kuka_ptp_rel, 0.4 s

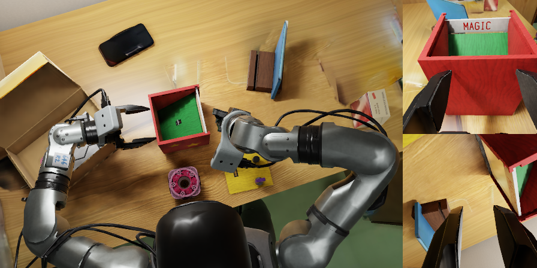R joints -119 -66 98 -35 4 16 61, 267 -71 153, 34 10 -94, 36 91 22, 26. L joints -55 67 -57 20 -63 -16 -69, 294 97 119, 7 -96 -28, -100 -7 0, 59. Camera 97 10 942, 19 -3 -98, -15 -99 0

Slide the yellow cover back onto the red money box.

R: PTP_REL {A1 13.18, A2 -8.31, A3 1.00, A4 3.98, A5 12.70, A6 -3.95, A7 -6.84}
R: GRIP(26.0)
L: GRIP(60.1)
